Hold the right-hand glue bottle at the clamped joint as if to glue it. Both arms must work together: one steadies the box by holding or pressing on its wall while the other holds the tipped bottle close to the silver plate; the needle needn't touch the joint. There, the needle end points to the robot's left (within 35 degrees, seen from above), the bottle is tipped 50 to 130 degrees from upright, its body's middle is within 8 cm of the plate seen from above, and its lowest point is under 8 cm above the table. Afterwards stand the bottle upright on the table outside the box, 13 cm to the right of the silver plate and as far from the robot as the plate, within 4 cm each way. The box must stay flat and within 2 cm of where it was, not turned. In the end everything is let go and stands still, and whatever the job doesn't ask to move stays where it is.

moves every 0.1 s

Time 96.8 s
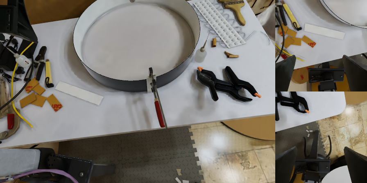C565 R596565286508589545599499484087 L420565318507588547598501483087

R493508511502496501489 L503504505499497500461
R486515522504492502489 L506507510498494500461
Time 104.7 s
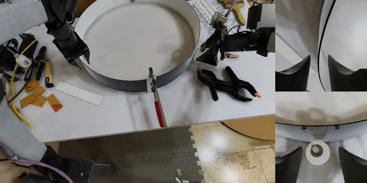C565 R547631350418545535541502591058 L434623337487598514582503558023

R500500500500500500460 L500499500500499500468
R500500500500500500460 L500499501500499500486
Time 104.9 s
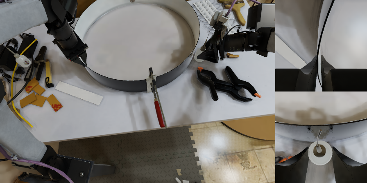C565 R547631350418545536541502591041 L434623338487598515581502559006

R500500499500500501461 L499499500499500501495
R500500499500500501461 L499499500499501501495
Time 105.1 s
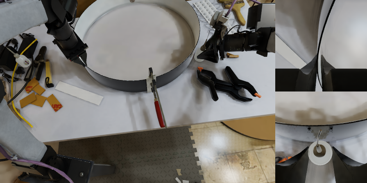C565 R547631350418545536541502591041 L434623338487598514581502559006

R500500499499500501461 L499499500499501501495
R505492493497500497490
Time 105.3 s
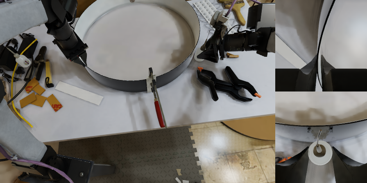C565 R547631350418545535541503591041 L434623338487598514581502559006

R509483488496501494490
R509473484495502487490 L500499502
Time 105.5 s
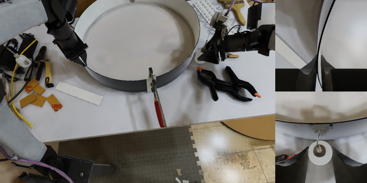C565 R547630346419549531541510591041 L434623338487598514581502559006

R508464481496503481490
R500458481499503477490 L500499502
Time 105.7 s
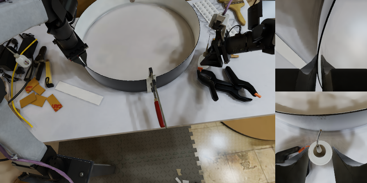C565 R548629340424560526543516589041 L434623338487598514581503559006

R491453482502502475490
R493458490505501481490
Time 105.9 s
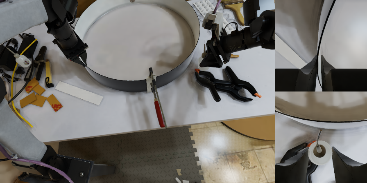C565 R545624336431569524544513589041 L434623338487598514581503559006

R492464488504502483490
R490470482500504482490
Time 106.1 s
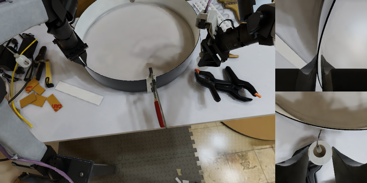C565 R543621333437574522544510589041 L434623338487598513581503559006

R491473481499505484490
R483470481500504484490
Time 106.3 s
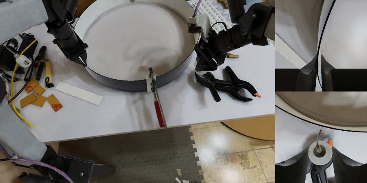C565 R539620328444581519545511589041 L434623338487598513581503559006

R482469480499505483490
R484471483500505485490
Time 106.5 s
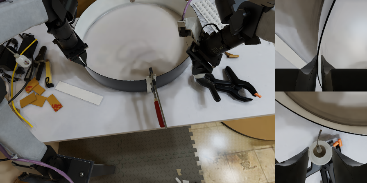C565 R535619324451586515546511588041 L434623338487598513581503559006

R481473483501505484490
R480475482500506483490
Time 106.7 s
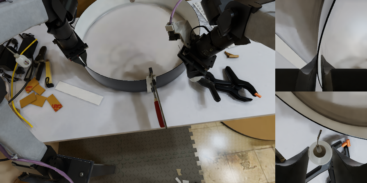C565 R531617320459590512547510588041 L434623338487598513581503559006

R481476484500506485490
R480482488500506485490
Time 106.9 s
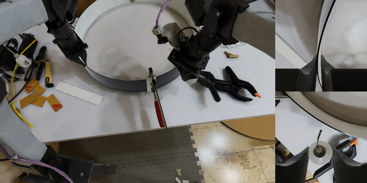C565 R525613316466593510548508587041 L434623338487598513581503559006

R483491490498506485490
R485499492497506485490
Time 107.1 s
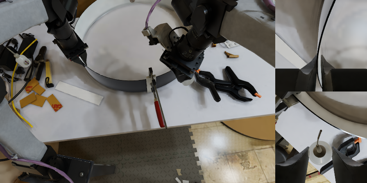C565 R521612314473596508550507587041 L434623338487598513581503559006

R490503494498505488490
R493502497499505490490
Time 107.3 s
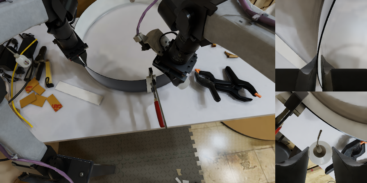C565 R519613312479598505551506586041 L434623338487598513581503559006

R495499499500505491490
R494499500500504492490
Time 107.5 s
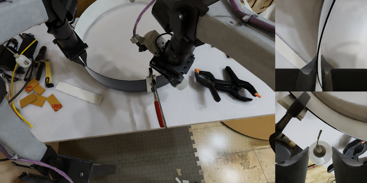C565 R517613311483598504553505585041 L434623338487598513581503559006

R494501500500503492490
R495501500500502493490
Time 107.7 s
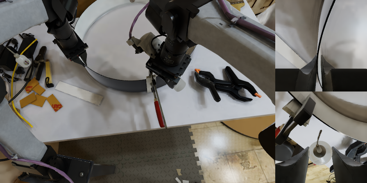C565 R515614310486599503554505584041 L434623338487598513581503559006

R496500500500502494490
R496499500500502494490
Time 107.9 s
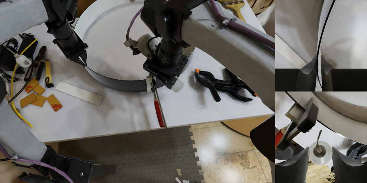C565 R514615310488599502554505584041 L434623338487598513581503559006

R496499500500502494490
R498499501501501495490
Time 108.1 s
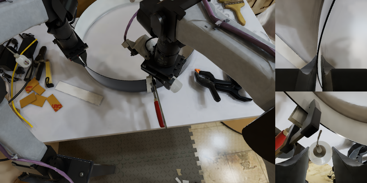C565 R513615310491600501555505584041 L434623338486598513581503559006

R500499502502501497490
R503497503502501498490
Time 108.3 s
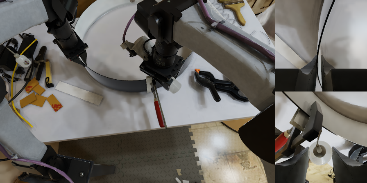C565 R512615310491600501555504583041 L434623338486598513581503559006

R504496502
R504496502
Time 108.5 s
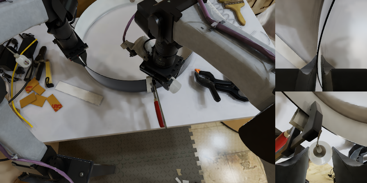C565 R512615310491600501555504583041 L434623338486598513581503559006

R503496502
R503497502
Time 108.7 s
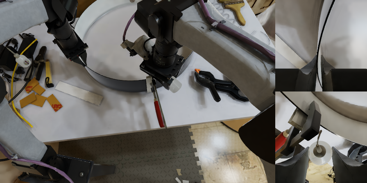C565 R513615310492600502555503583041 L434623338486598513581503559006

R502498501
R501498501
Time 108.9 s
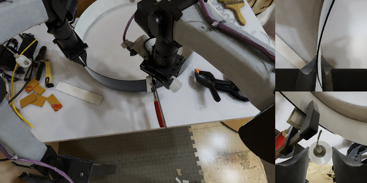C565 R513615310493600502556502583041 L434623338486598513581503559006

hold
hold
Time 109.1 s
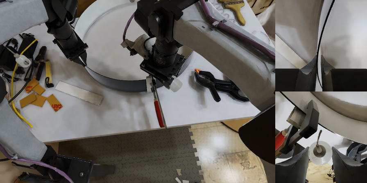C565 R513614310493600502556502583041 L434623338486598513581503559006

hold
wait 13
R504499501504503502490 L500500500501500500540
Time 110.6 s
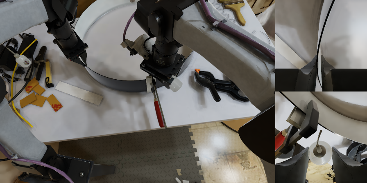C565 R513615311493600503556502583041 L434623338486598514582504557012

R508497502508507504490 L500500500501500500540
R515493499512511506490 L502500499500497498540
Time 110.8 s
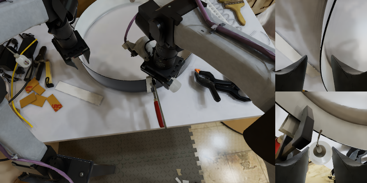C565 R513618311491599507558499581041 L432623338482597514584507554047

R519482498515514509490 L507500499501494495516
R520478498517517510490 L509493499501494494509
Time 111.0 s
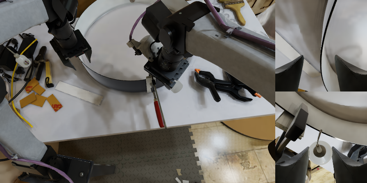C565 R515617312486598516563496577041 L432623338482597514584507554058

R522480498518518510490 L508486499500494494500
R522487496517519510490 L508473498501495495500
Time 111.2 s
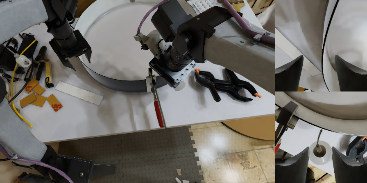C565 R517615312482594528570492571041 L432622336482598512583509555059

R522491495516519509490 L508461502503496495500
R522493495515519509490 L507455502504496495500
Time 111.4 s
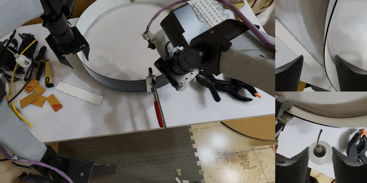C565 R519615312479590538576490564041 L432616336482598511583509555059

R522494496516519509490 L507454501505496495500
R521496495516519509490 L506457497504496495500
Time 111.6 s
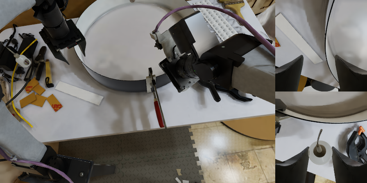C565 R521615312478585548582489556041 L432608335482598512583508555059

R521497495517519509490 L506459493503496495500
R520499495517520510490 L505466493503497495500
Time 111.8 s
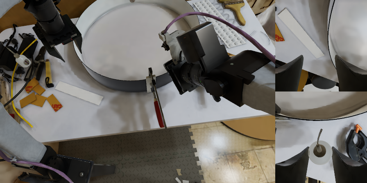C565 R523616312478578558587489548041 L432602333482598512583508555059

R520501494516520510490 L505472494504497495500
R519503494516520509490 L506483496503497495500
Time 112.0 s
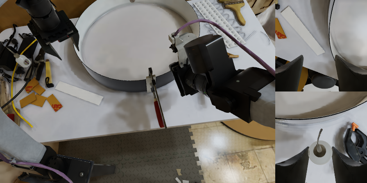C565 R525617312480571567592490538041 L431599332483598513583507555059

R517505493516520509490 L506490499502496495500
R514507492516519509490 L507495500501496495500
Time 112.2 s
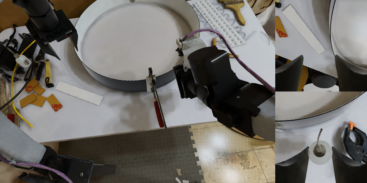C565 R526619311482563576595492529041 L431598331483598514583507555059

R514508492516520510490 L507496501501497495500
R514512492514518508490 L507496501501497495500
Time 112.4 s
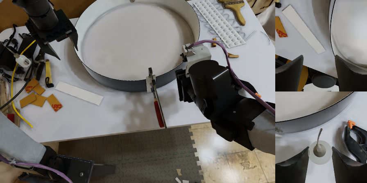C565 R526621311485555582598495521041 L431598331483598514583507556059

R514514492511515506490 L506496501501497495500
R513517493507512504490 L505497501501497496500
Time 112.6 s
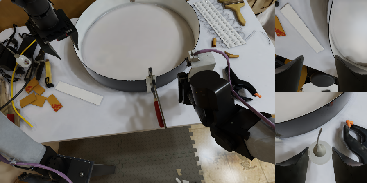C565 R527622311488548587599499514041 L432597332485598514583505556059

R511518493504509501490 L503498501501497497500
R509518492501506500490 L501499500
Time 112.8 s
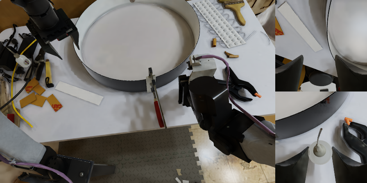C565 R528625310491546588599500511041 L433597332486598514582504557059

R507515493500504499490 L500499500
R506513494500503499490
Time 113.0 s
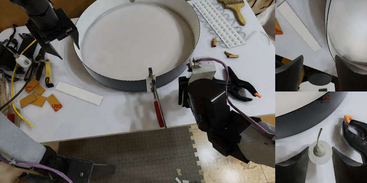C565 R528626310492546588600500509041 L433597332487598514581503558059

R505513494
R504514493
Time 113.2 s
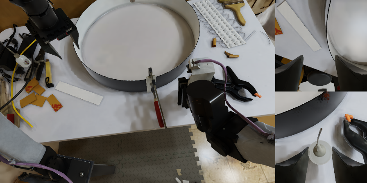C565 R528627310492546589600500509041 L433597332487598514581503558059

R504514493
R505511493
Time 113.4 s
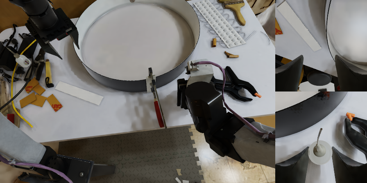C565 R527629310492546588600499509041 L433597332487598514581503558059

R506507494
R505504494
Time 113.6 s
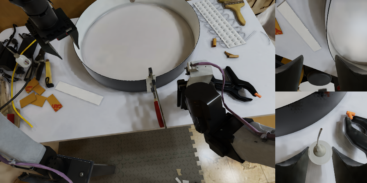C565 R527630310492546588600499509041 L433596332487598514581503558059

R505504495
R505504495
R505504495
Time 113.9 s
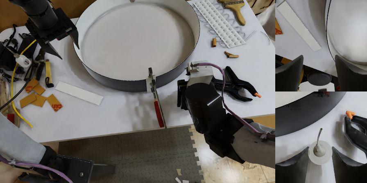C565 R528630310493546588600499509041 L433596332487598514581503558059

R504503495
R503501497
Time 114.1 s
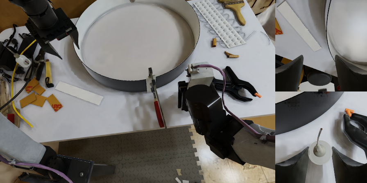C565 R528631309493546588600499508041 L433596332487598514581503558059

R502500498
hold
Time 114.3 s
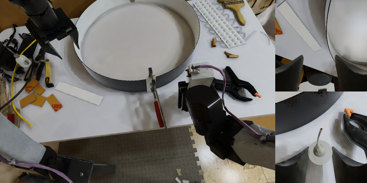C565 R528631309494546589600499508041 L433596332487598514581502558059

hold
hold
R501500499500500500523
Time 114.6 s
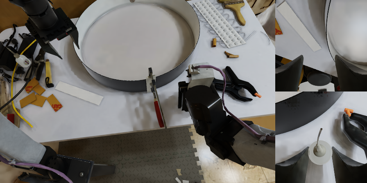C565 R528631309494546589600499508041 L433596332487598514581502558059

R501500499500500500523
R501500499500500500520
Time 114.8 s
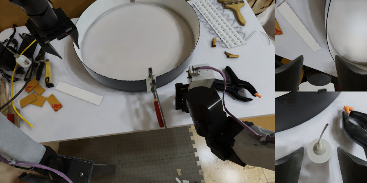C565 R529631308494547588600498507062 L433597332487598514581502558059

R498496502
R498496502
R498496502
R498496502
R499491493
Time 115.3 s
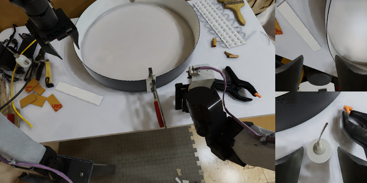C565 R529631308494547588600498508063 L433597331487598514581503558059

R500485484
R502476475
